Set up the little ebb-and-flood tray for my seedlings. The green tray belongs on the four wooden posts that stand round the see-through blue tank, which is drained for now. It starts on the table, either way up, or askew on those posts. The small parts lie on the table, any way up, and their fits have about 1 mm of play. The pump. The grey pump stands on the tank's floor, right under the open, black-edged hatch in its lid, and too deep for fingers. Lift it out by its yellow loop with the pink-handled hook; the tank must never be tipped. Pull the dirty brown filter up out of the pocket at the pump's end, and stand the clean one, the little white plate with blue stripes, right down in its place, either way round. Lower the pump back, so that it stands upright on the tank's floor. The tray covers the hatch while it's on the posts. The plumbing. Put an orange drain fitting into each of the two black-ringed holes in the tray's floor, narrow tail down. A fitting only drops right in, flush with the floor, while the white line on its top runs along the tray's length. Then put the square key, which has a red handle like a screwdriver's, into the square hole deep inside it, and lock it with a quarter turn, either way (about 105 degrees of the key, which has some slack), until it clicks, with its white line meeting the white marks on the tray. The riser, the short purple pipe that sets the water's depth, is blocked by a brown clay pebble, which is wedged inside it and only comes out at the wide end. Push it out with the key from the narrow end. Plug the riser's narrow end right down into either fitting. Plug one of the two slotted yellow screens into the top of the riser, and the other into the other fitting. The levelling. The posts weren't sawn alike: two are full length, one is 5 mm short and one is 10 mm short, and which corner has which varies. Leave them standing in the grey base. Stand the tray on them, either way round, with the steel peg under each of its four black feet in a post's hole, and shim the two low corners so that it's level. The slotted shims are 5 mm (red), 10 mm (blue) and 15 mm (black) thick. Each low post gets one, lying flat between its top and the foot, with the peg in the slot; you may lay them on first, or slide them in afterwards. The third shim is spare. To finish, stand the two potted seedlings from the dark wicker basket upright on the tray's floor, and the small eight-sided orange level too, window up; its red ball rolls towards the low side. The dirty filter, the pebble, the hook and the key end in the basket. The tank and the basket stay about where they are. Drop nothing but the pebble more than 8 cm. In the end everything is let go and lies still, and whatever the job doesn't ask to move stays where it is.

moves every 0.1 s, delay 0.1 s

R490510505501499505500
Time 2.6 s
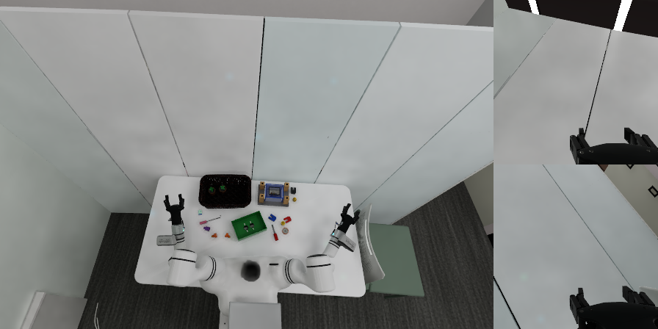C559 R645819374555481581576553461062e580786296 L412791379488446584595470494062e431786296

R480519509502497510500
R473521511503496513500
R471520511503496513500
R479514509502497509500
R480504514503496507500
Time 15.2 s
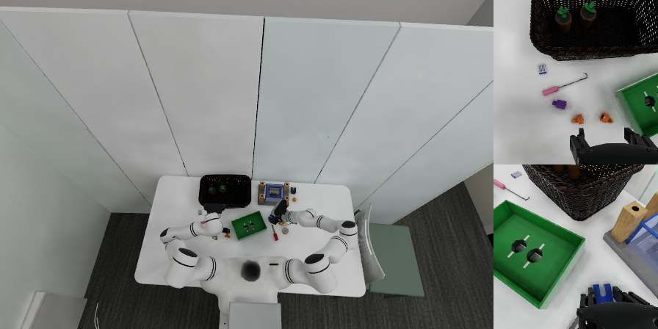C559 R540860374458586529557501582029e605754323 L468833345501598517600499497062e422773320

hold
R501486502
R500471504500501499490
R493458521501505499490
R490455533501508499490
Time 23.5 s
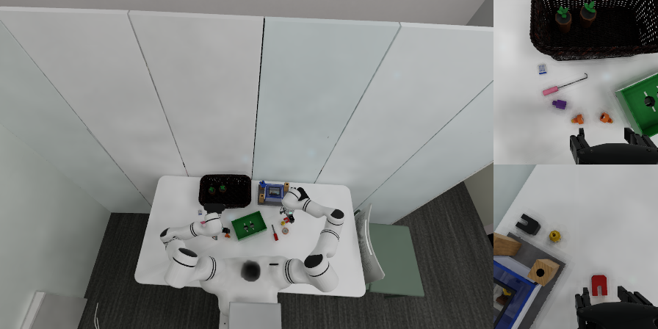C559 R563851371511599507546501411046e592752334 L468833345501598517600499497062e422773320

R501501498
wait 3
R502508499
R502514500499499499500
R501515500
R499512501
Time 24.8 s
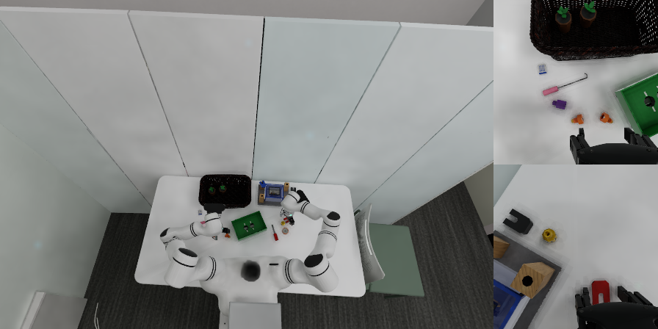C559 R564860371512599506546500411046e590756333 L468833345501598517600499497062e422773320

R500507501
R500505500
R499502500500500500460
R500501501500500500460
R500500501500500500466
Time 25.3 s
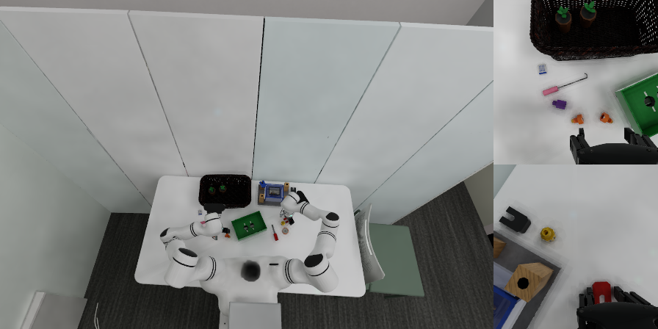C559 R564862371512599506546499411031e589757333 L468833345501598517600499497062e422773320

R500500501500500500472
R500500501500500500472
R500500500500500500472
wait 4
R499484502
R499468504500498500490
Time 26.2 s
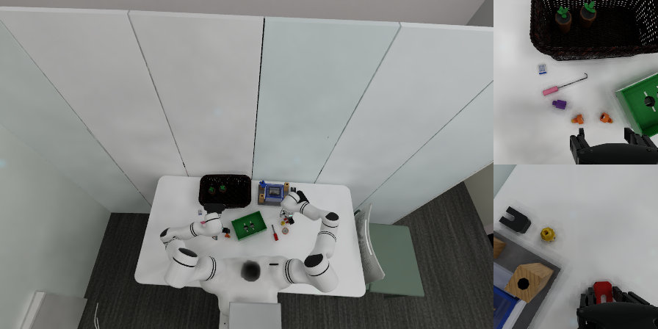C559 R564861371512599505546499411029e589756333 L468833345501598517600499497062e422773320

R501455516501493500490
R502449524500489500490
R500449532501486500490
R498451535501484499490
R498468535500483499490
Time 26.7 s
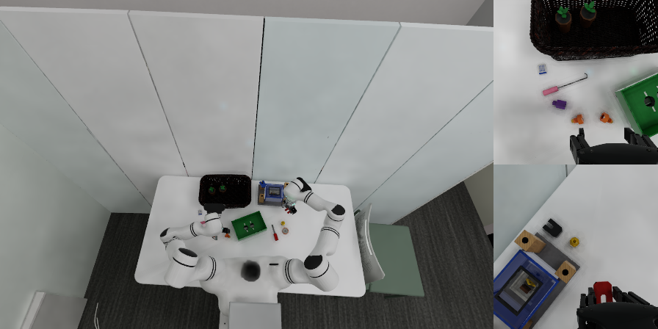C559 R563839380510599507562499422029e591745338 L468833345501598517600499497062e422773320

R497483534501485500490
R496493521501491500490
R494502516500492501490
R495508514500492501490
R496509512500494500490
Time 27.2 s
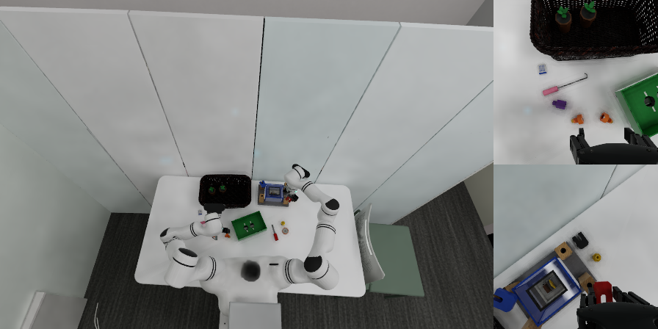C559 R564833393509599510578499438029e584740342 L468833345501598517600499497062e422773320

R495507510500495500490
R496506509500496501490
R496505507500496501490
R497502504
R497503501
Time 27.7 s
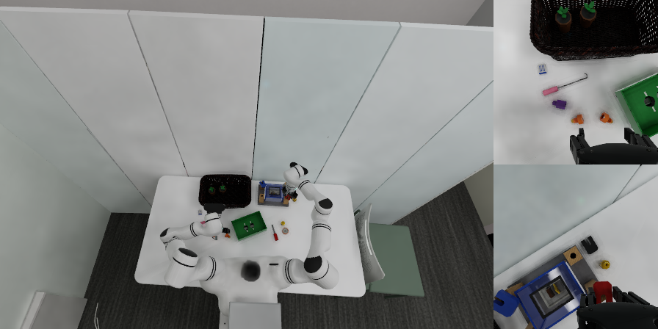C559 R563837398508599510583499444029e579742343 L468833345501598517600499497062e422773320

R498506501
R499508500
R499506500
R500503500
hold
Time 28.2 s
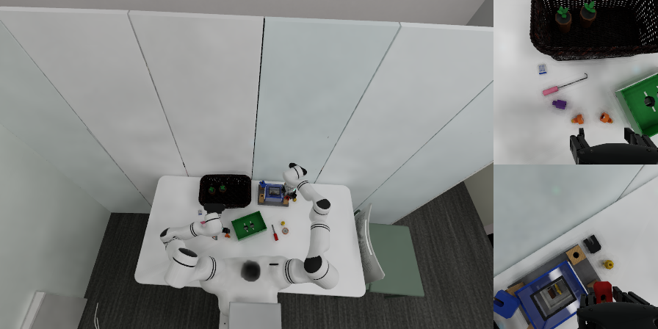C559 R563839398508599510583499444029e577744343 L468833345501598517600499497062e422773320

hold
hold
R499501500
R499501501501500500490
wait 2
R502500500
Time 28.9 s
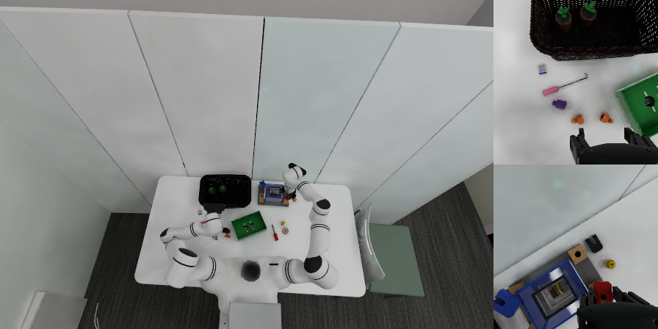C559 R562840398508599511583500445029e577744343 L468833345501598517600499497062e422773320

hold
hold
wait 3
R500500500500500500514
R500500500500500500511
R500500500500500500509
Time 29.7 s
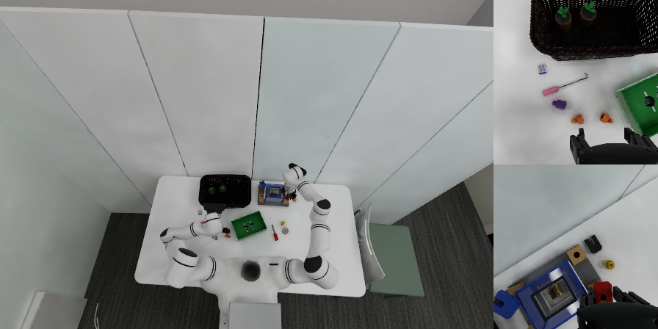C559 R562840398508599511583500445033e577744343 L468833345501598517600499497062e422773320

hold
hold
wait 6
R499491499 L500504501498494496479
R499482498 L501508502495487492479
R500478498 L500511501493484492486
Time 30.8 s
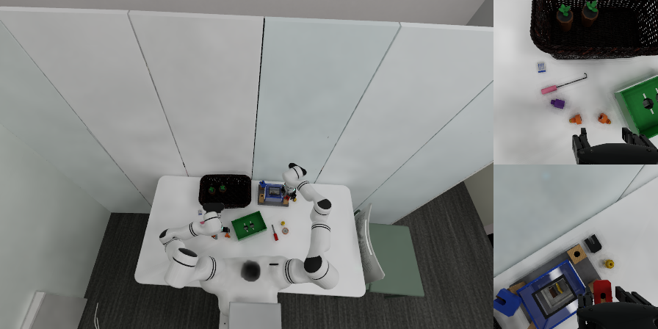C559 R562838398508599511583500445038e578743343 L469834346504599516600495503049e421773319

R500478498 L501511501492485492500e492500492
R499487499 L502510501492485492500e493500493
R500495500 L501509502492484492500
L502510501491485492500
L502510501491485493500
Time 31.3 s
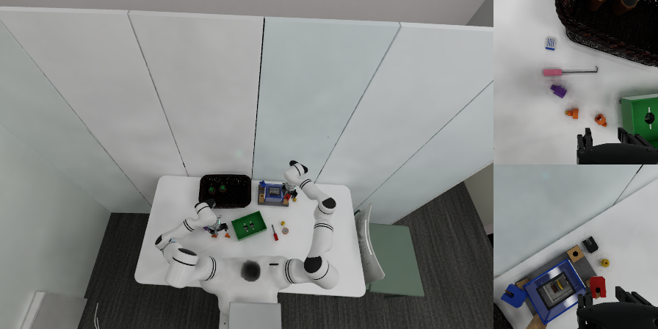C559 R562831397508599512583500445038e581740343 L469839347515599504593485533041e419774314

L503510501491485493500
L504510501491485493500
L503510501490485494500
L504509501489485494500
L504509502489485494500
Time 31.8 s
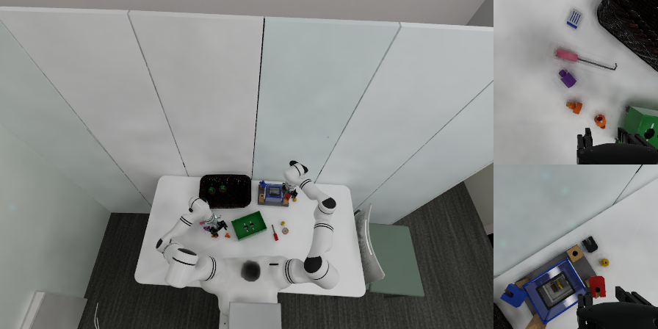C559 R562831397508599511583500445038e581740343 L470844348526596492579484560041e420776313

L505509503490486494500
L504505502494492497500
L504503502494493498500
L503504502493492497500
L502505502493492497500
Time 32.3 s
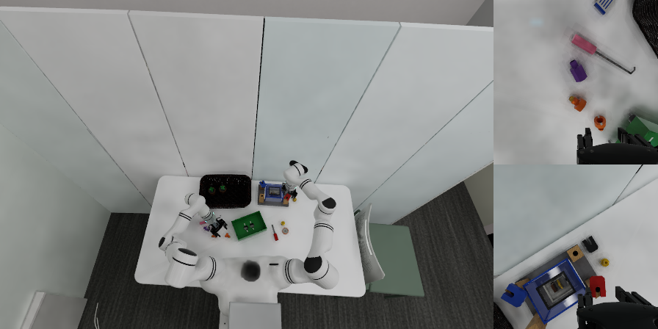C559 R562831397508599511583500445038e581740343 L471848349534593483564490576041e422776315

L503503501496495498500
L503502501497496498500
L503503502495494498500
L502504502494493498500
L504504502494494498500
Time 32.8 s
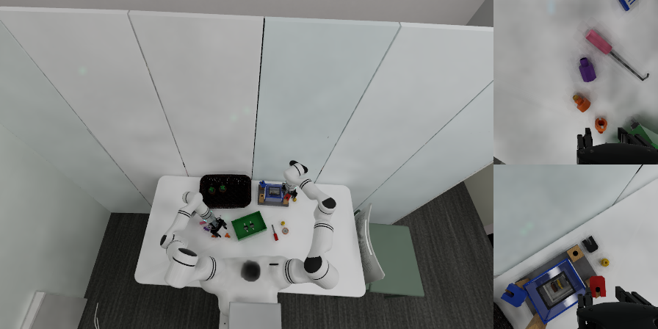C559 R562831397508599511583500445038e581740343 L471850349539590479555496584041e423775317

L503502501497496499500
L503499502
hold
hold
hold
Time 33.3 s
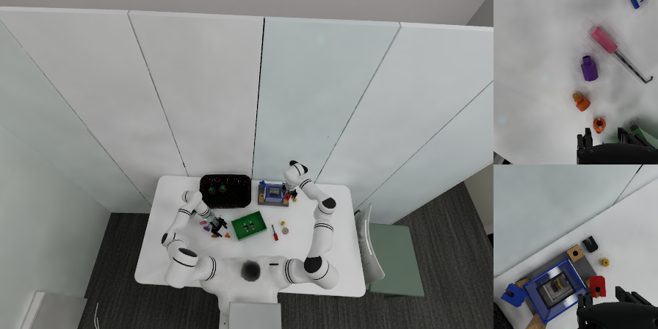C559 R562831397508599511583500445038e581740343 L472851350540589477551499586041e424775319

L503508499
L504514498
L503515497
L503512498499500500500
L503510498
L503507499
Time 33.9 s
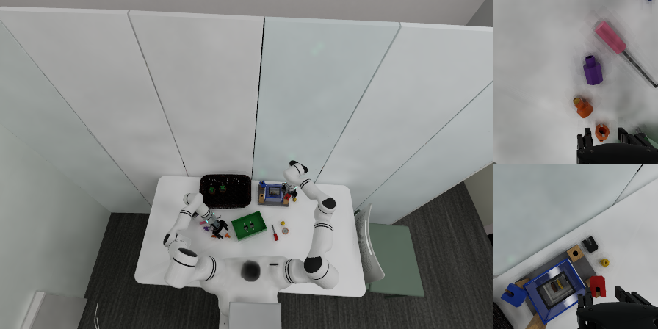C559 R562831397508599511583500445038e581740343 L473856349541588477550500587041e426776318

L502506499
L501506499
L501504500
L501503500
L502504500
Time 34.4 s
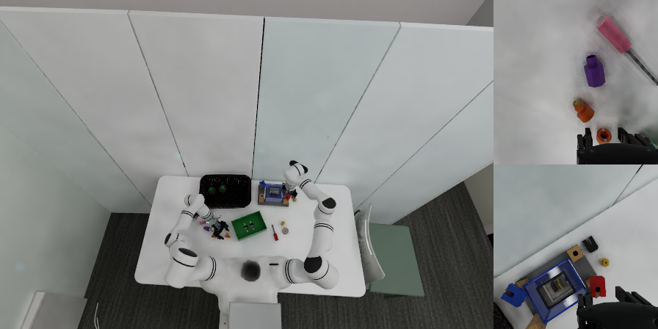C559 R562831397508599511583500445038e581740343 L474859348541588477550500587041e427777318

L502505499
L501503499500501499460
L500501500500501500460
L500500501500500500472
L500500501500500500478
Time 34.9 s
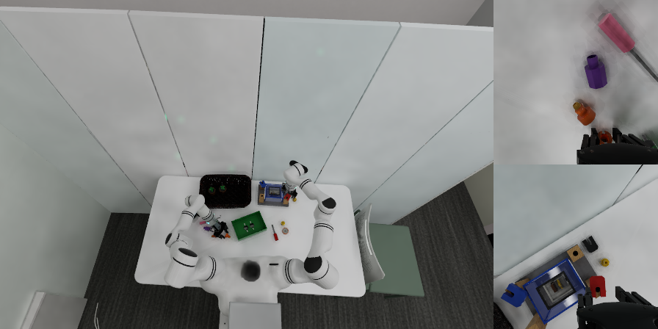C559 R562831397508599511583500445038e581740343 L474861348541588476550500586023e428777318

L500500501500501500478
L500499501501501500478
hold
hold
hold
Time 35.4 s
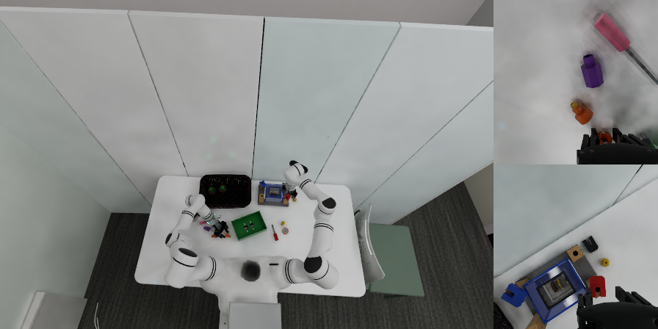C559 R562831397508599511583500445038e581740343 L474860349541588477551499586023e428777318

hold
hold
L501486500502502499490
L503471501504504498490
L505474502507509496490
L505483502510512494490
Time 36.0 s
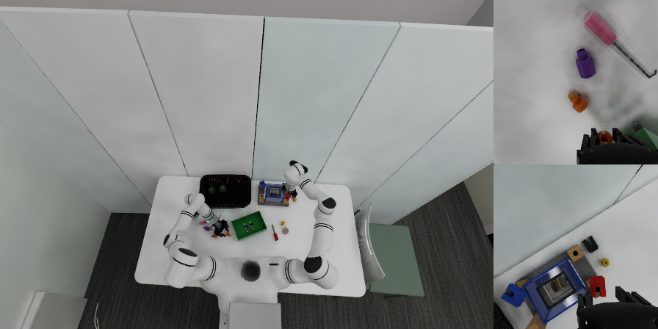C559 R562831397508599511583500445038e581740343 L475853349542588478555494583023e426777317

L507487501511513493490
L507487501511513494490
L508487502512513494490
L508487502512513494490
L508489502512512495490
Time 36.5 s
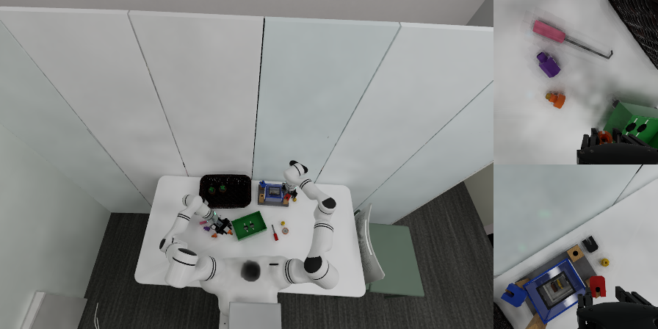C559 R562831397508599511583500445038e581740343 L479846350548586485572471563023e422777313

L508489503513513495490
L508489502513513495490
L508489502512512495490
L508491502513512495490
L508491503513512496490
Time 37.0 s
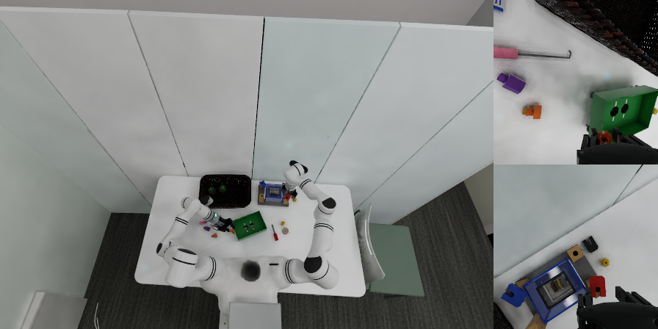C559 R562831397508599511583500445038e581740343 L484840351554584493580452536023e420778309

L508492502513512496490
L508492503514512496490
L508494502514512497490
L508495502514512497490
L508496503514512497490
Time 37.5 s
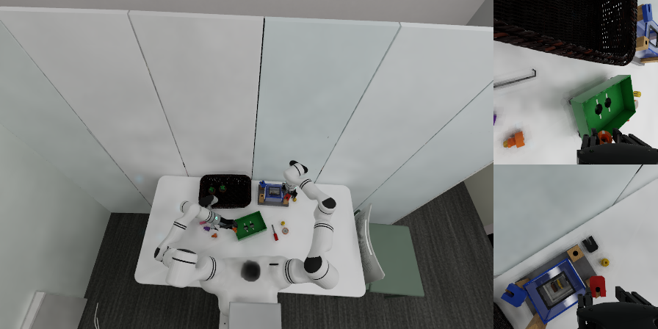C559 R562831397508599511583500445038e581740343 L488837353559581501581441503023e418778305

L508496503514511498490
L509497502514511498490
L508498502514511498490
L508499503514511498490
L509499503515511499490
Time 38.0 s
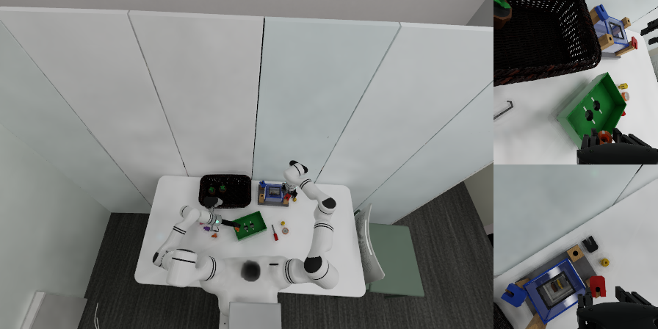C559 R562831397508599511583500445038e581740343 L492835354563577508575441469023e417779300

L510500502515511499490
L509501503515510499490
L508502503515510499490
L509503503515510499490
L509504503515510500490
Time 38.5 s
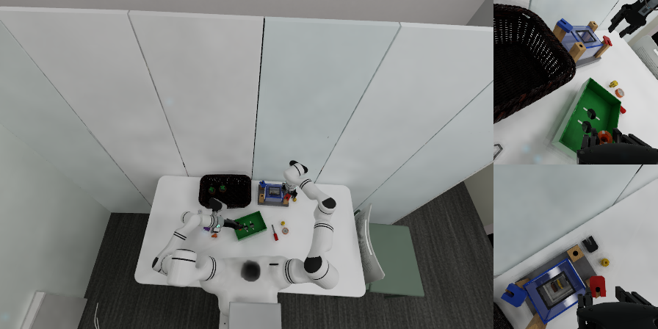C559 R562831397508599511583500445038e581740343 L496836355567572515564453439023e417780295

L509504502515509500490
L509504503515509500490
L508505503515509501490
L509505503516509501490
L509506503516509501490
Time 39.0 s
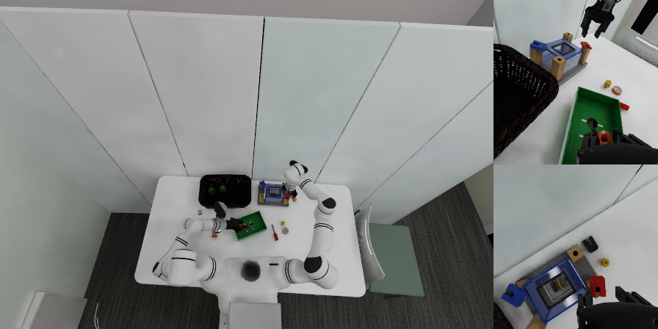C559 R562831397508599511583500445038e581740343 L500839356570567523550475417023e419781290

L508507503515508501490
L509507503515508501490
L506509502510505500490
L503509502504502500490
L502507502502501500490
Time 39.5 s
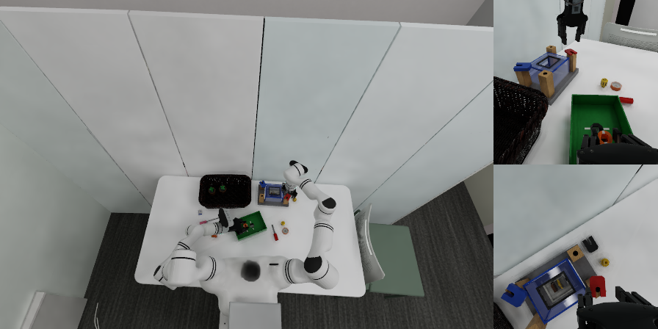C559 R562831397508599511583500445038e581740343 L503843357573563528538497408023e420782286

L504505501
L503504501502500499490
L503502501
L502503500e497499502
L501504500e496498504
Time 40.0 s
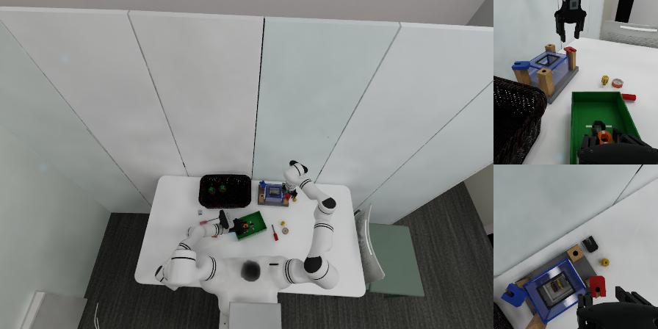C559 R562831397508599511583500445038e581740343 L504846357573562529537499407023e421783286

L499504501
L500503502
hold
L502499501
L502498501
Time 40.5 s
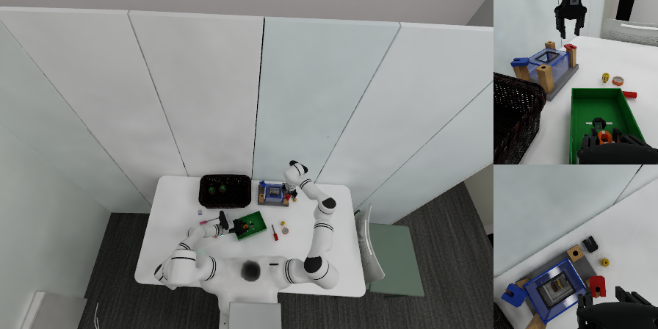C559 R562831397508599511583500445038e581740343 L504848357573562529538499407023e420782287

L502498500
hold
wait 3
L500502500501501500490
L500504500502502500490
L500505500502502500490
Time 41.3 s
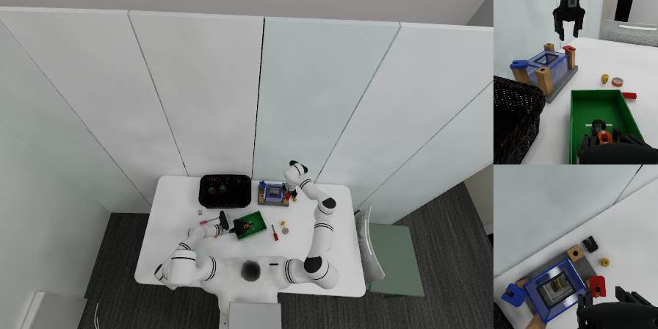C559 R562831397508599511583500445038e581740343 L504848357574561529536501407023e421783287

L501504501502502500490
L500503500
L500503500
L500503500
L500504500
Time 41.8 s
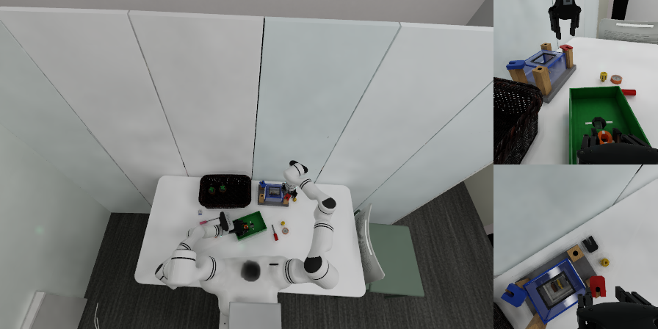C559 R562831397508599511583500445038e581740343 L504850357574560529534503406023e421783287

L500503501e496498504
L500503501e496498505
L498502501
L498502500
L498501500
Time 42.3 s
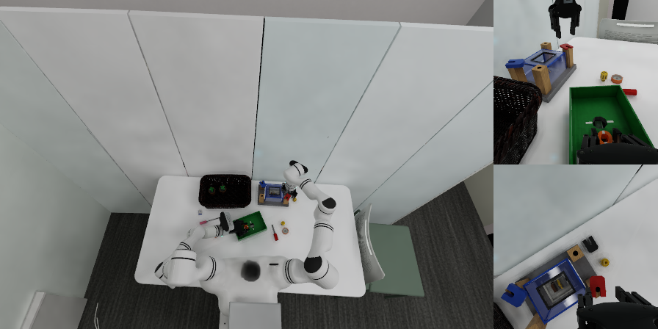C559 R562831397508599511583500445038e581740343 L505851358575560529534503406023e421782288

hold
hold
hold
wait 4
L500500500500500500514
L500500500500500500509
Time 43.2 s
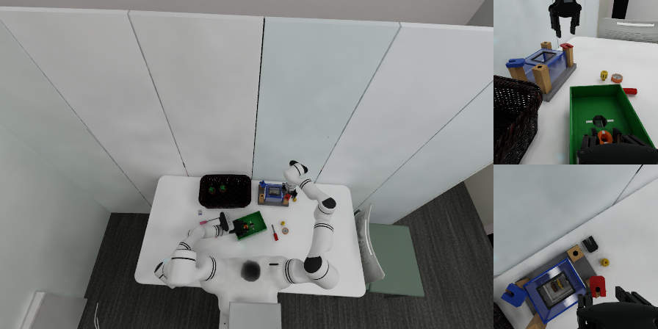C559 R562831397508599511583500445038e581740343 L504851358574560529534503406023e420782288

L500500500500500500507
hold
hold
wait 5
L495488497
L490477495
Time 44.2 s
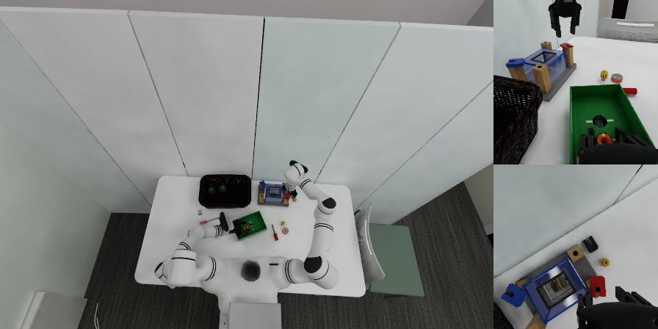C559 R562831397508599511583500445038e581740343 L504850357574560529534503406031e419782288

L483471493499501505510
L479470493498501510510
L480472495498502515506
L481476496497502518500
L482478498497502519500
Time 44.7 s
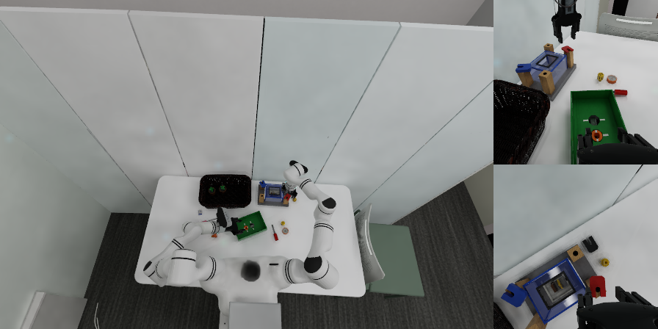C559 R562831397508599511583500445038e581740343 L497835354565571526534502406040e411776291

L482479498497502519500
L484481497497503519500
L485484497496503519500
L485488498496503518500
L486489498496503518500
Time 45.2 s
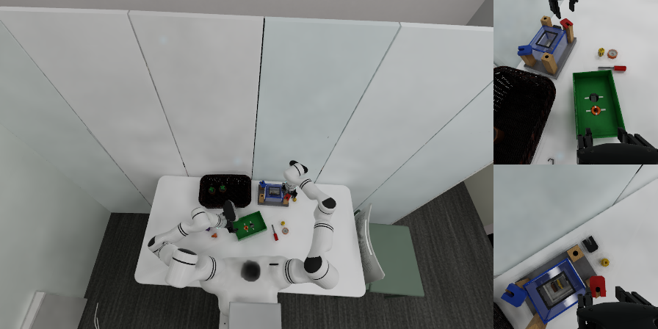C559 R562831397508599511583500445038e581740343 L488827353538591518531506405040e414771314

L486495497495503518500
L487499497494503517500
L487505495494502517500
L487508495494503517500
L487513495494503517500e524487522
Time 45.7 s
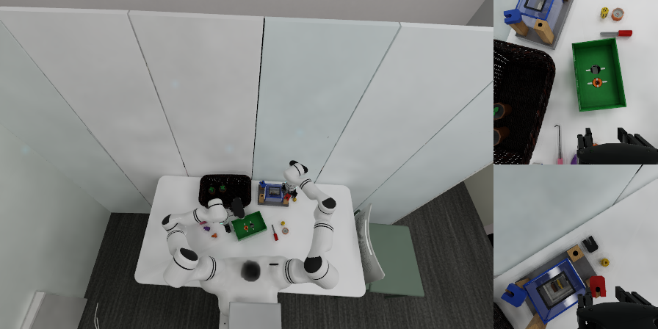C559 R562831397508599511583500445038e581740343 L479827351507599509527507404040e426764333

L487517495494502517500e524488519
L488521496494502516500
L488524496493502516500
L489525496493502515500
L493523496494502512500
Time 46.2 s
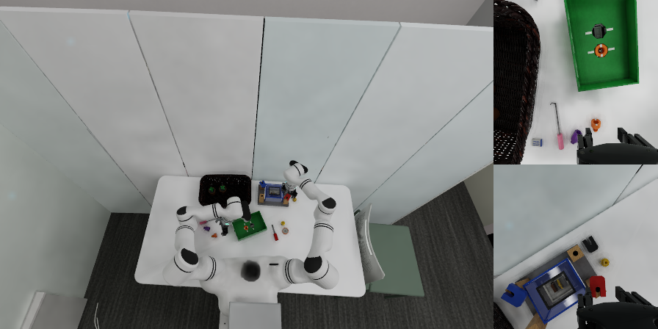C559 R562831397508599511583500445038e581740343 L470838350475597498523504403040e440760340

L495520496496502510500
L496516497497501508500e520498503
L498513497497501505500e516496503
L499510499497501504500
L499508498498501504500
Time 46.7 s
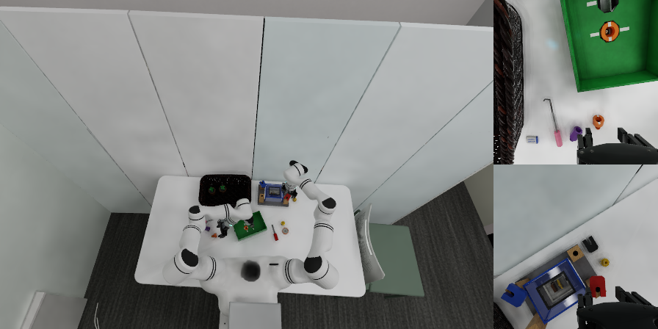C559 R562831397508599511583500445038e581740343 L466846349460591493521501402040e450761340

L500507497499501503500
L500506498498501502500
L499506499498501502500
L500505498
L500505498499501502500
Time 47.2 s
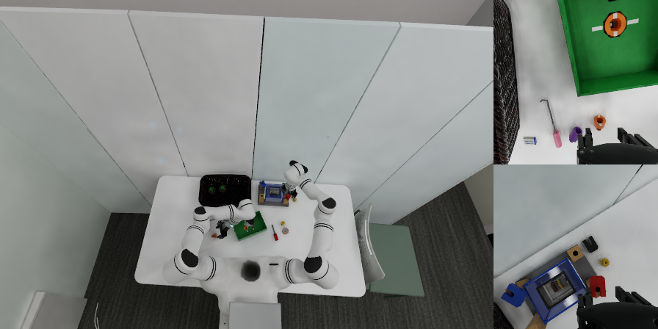C559 R562831397508599511583500445038e581740343 L464849348455589491521500402040e455761340

L499505499e509495503
L501503499e506494503
L502500500
hold
hold
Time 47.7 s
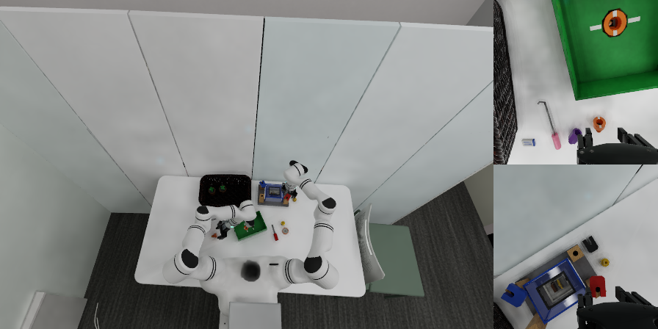C559 R562831397508599511583500445038e581740343 L464851348453588490520500402040e457760340

hold
L499508499
L498514499500499501500
L498515498
L499512497
L499510497
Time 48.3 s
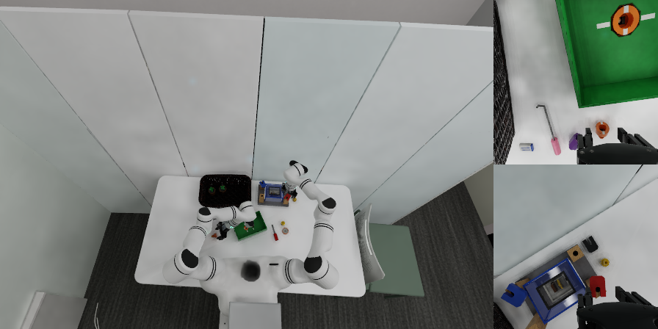C559 R562831397508599511583500445038e581740343 L463855348453588490521500402040e458762339

L499508498
L499507498
L499507498e502497502
L499504498e502495503
L501503501
